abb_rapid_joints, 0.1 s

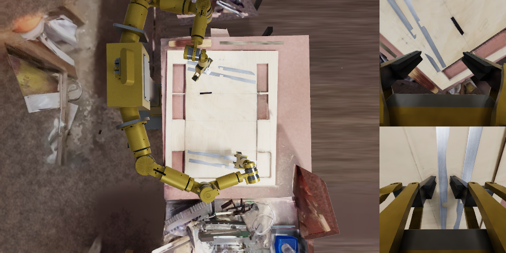R joints -8 49 5 -42 86 88 27, 538 -458 36, -6 1 -100, -19 -98 0, 33. L joints -8 91 -4 -84 -97 95 -60, 332 84 166, 1 -1 -100, -66 -75 0, 90. Camera 278 -312 2025, -2 4 -100, 100 -2 -2
T_ROB_R: MoveAbsJ [-8.3,49.3,5.0,-41.9,86.4,88.1,27.3], vmax, fine, tool0;
T_ROB_R: g_MoveTo 32.8;
T_ROB_L: MoveAbsJ [-8.1,91.3,-3.7,-83.5,-96.8,94.9,-59.7], vmax, fine, tool0;
T_ROB_L: g_MoveTo 89.7;

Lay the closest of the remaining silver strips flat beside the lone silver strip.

T_ROB_R: g_MoveTo 36.4;
T_ROB_L: g_MoveTo 90.7;
